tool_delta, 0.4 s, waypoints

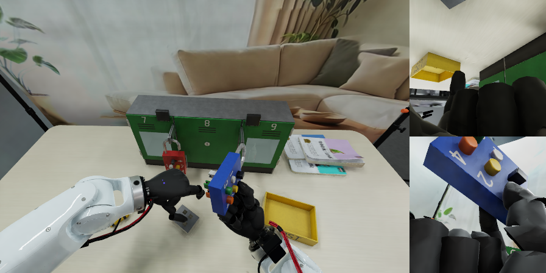R 55 337 205, -3 -91 41, 89 -21 -41, 21, tips -3 -137 189, -3 -166 188, -20 -127 109, -5 -129 101, 11 -124 92. L -52 493 226, 51 81 -27, 50 -3 87, 57, tips -40 99 193, -36 167 191, -34 122 110, -15 126 105, -3 128 97. Camera 613, -1 70 71, 100 1 0

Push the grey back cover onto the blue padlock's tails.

R500500500500500500479t499499500i500500500 L534496522504541507512t495494500i497503501r500500500
